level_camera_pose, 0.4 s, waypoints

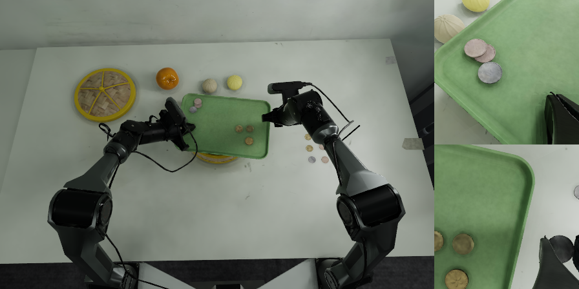R 185 798 388, -3 95 30, 99 0 11, 23. L -97 831 376, 64 66 39, 53 0 -85, 0. Camera 912, -2 93 36, 100 2 0
R546699347497595530599500511023 L476708344564566539553500415000

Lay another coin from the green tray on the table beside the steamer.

R559711352497595532599500510020 L476708344564566539552499415000
